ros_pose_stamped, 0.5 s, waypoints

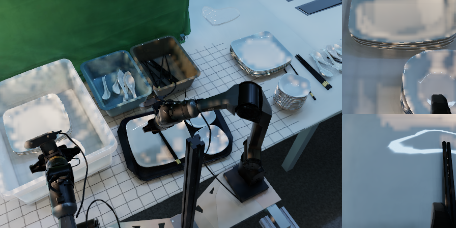R 272 -71 111, 48 -4 -88, 1 -100 5, 36. L 237 300 239, 79 4 -62, 5 -100 0, 30. Camera -410 213 1142, 55 -27 -79, -44 -90 0
right_pose: {position: {x: 0.2724, y: -0.0709, z: 0.1111}, orientation: {x: 0.968, y: 0.010, z: 0.248, w: 0.024}}
right_gripper: {position: 0.0360}
left_pose: {position: {x: 0.2365, y: 0.3005, z: 0.2394}, orientation: {x: -0.899, y: -0.023, z: -0.437, w: 0.011}}
left_gripper: {position: 0.0297}

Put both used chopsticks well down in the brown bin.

right_pose: {position: {x: 0.1878, y: -0.0886, z: 0.0683}, orientation: {x: 0.975, y: 0.006, z: 0.224, w: 0.002}}
right_gripper: {position: 0.0349}
left_pose: {position: {x: 0.2365, y: 0.3006, z: 0.2395}, orientation: {x: -0.899, y: -0.023, z: -0.437, w: 0.011}}
left_gripper: {position: 0.0296}
